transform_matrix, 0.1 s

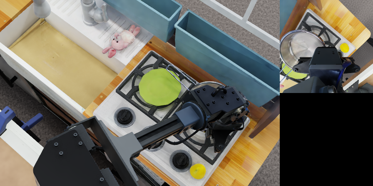R 317 -108 85, 0 -2 -100, -78 -62 1, 8. Camera 79 -118 753, 29 24 -93, 64 -77 0
matrix: 0.625 -0.781 -0.002 0.317 -0.781 -0.625 -0.017 -0.108 0.012 0.012 -1.000 0.085; gripper: 0.008

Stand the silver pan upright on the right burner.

matrix: 0.604 -0.797 -0.010 0.319 -0.797 -0.604 -0.003 -0.119 -0.004 0.010 -1.000 0.066; gripper: 0.000
